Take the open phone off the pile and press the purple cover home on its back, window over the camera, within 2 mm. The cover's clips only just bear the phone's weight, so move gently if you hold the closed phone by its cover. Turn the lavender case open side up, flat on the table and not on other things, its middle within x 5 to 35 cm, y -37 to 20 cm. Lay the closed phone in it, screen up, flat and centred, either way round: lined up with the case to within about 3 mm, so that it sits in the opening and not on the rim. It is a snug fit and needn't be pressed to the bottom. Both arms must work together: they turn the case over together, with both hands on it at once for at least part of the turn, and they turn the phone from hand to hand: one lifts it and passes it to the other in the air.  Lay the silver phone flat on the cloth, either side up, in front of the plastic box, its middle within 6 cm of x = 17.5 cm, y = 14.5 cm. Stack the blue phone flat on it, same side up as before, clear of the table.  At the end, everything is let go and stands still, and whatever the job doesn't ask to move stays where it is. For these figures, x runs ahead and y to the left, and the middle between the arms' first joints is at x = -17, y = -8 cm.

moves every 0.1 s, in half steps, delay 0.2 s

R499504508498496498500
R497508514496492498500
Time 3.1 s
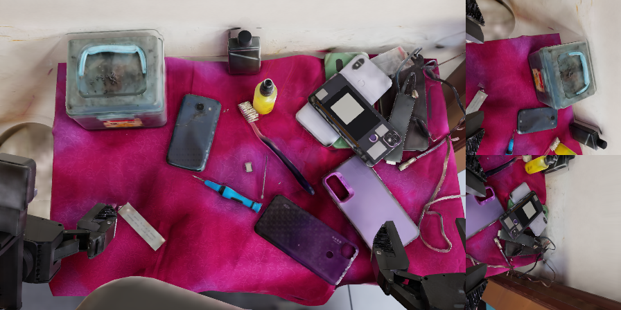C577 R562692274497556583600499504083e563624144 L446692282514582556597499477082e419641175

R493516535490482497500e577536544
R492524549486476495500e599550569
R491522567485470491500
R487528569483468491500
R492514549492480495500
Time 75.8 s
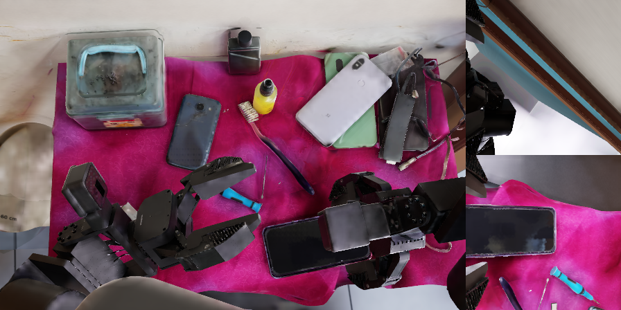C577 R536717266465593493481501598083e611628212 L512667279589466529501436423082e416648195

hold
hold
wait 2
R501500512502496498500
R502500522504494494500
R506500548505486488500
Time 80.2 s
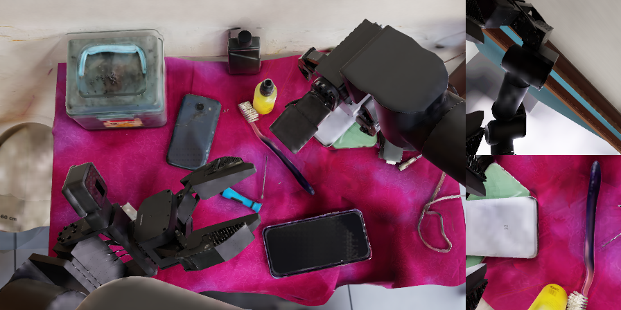C577 R543728323510599510431499572083e583629252 L512667279589466529501436423081e416648195

R502508498498500500480
R500504500500500500483
R502504498500500500487
R502500498500500500487
R502498496500500500487
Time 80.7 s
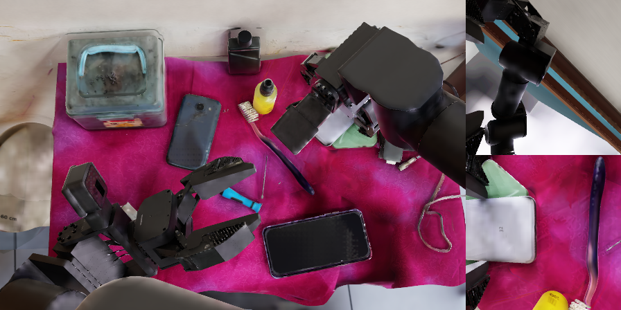C577 R543730323510599510431500572077e582630252 L512667279589466529501436423081e416648195

R501480490
R501464486
R499452484
R497450482
R497464486
R495478492
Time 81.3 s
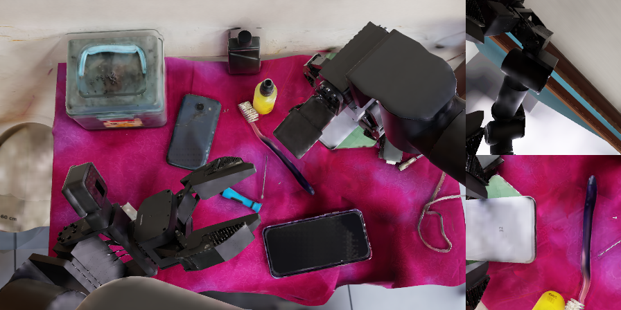C577 R544724320511599509431501572077e586629250 L512667279589466529501436423081e416648195

R498490496
hold
hold
hold
hold
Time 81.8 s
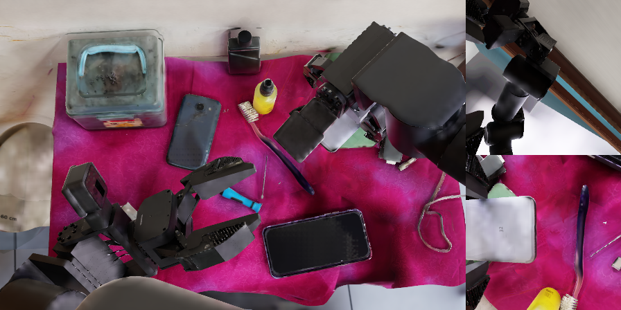C577 R543720318510599510430500572077e589628249 L512667279589466529501436423081e416648195

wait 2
R498496498498502502490
R496490494494506506490
R489478489489512513490
R485470485485516517490
R479462484481520519490
R478458480480522522490
R476456480480522524490
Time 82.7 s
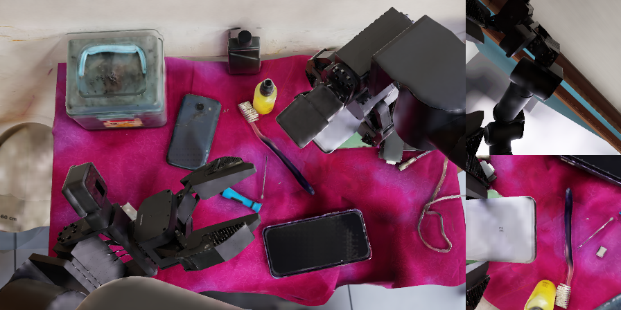C577 R540714314499600497439502579077e591627248 L512667279589466529501436423081e416648195

R478456480480522524490
R478456480478524524490
R478456480478524522490
R478456480480522522490
R476456478480522524490
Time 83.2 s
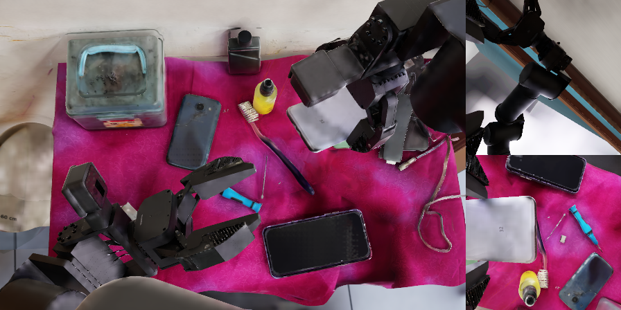C577 R534703307476595479456509589077e593627247 L512667279589466529501436423081e416648195

R478458478478522524490
R478458478478522524490e518492493
R476456480478524524490e520490493
R481458481479522520490
R476456480480522522490
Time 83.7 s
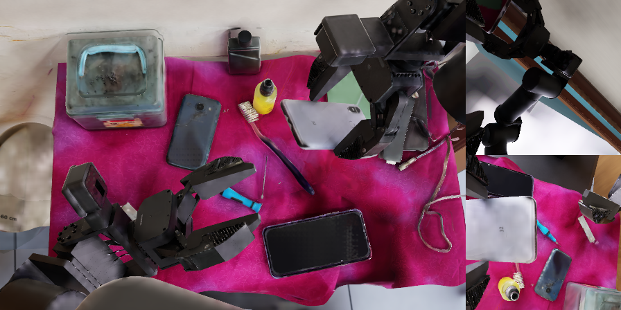C577 R528692301451581468472520594077e595627244 L512667279589466529501436423081e416648195

R476458476478522524490
R478458478478522524490
R478458478480522522490e518500477
R478456478480524522490e520500474
R478456478480522522490
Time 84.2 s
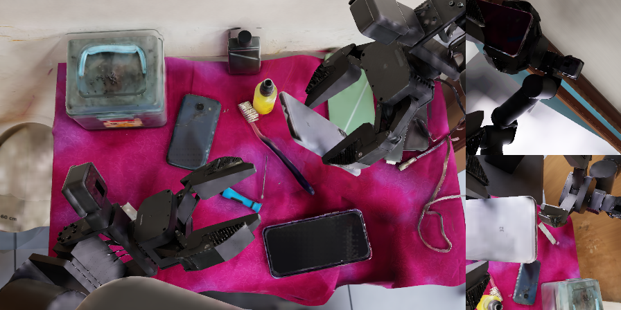C577 R522681295430562465485535593077e598629239 L512667279589466529501436423081e416648195

R476458478478522524490
R478458478478524524490
R480458477478524524490
R478458478478522524490
R478460480480522522490
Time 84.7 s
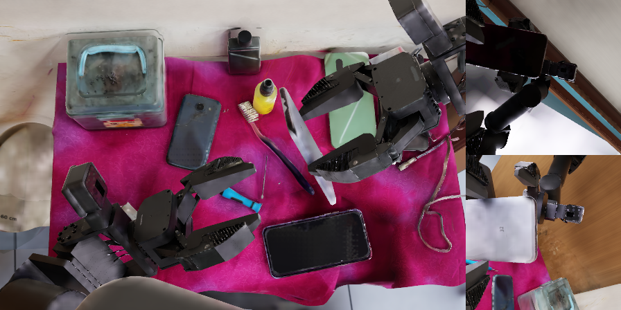C577 R517671290414542471494549587077e601631232 L512667279589466529501436423081e416648195

R478460480481520519490
R483468483485516517490
R487478489489512513490
R494490494494506506490
R496496498
